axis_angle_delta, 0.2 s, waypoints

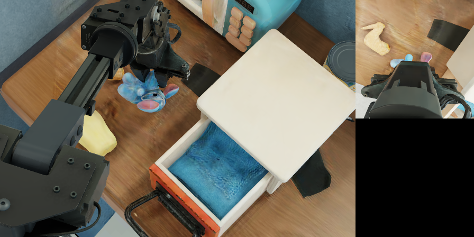R 302 148 74, -1 0 -100, 46 -89 -1, 16. Camera 88 -115 761, 26 27 -93, 71 -70 0

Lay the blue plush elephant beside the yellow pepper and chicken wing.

position: 0.0 -0.1 -1.9; rotation: 0.06 0.99 -0.14 0.9; gripper: 0.0
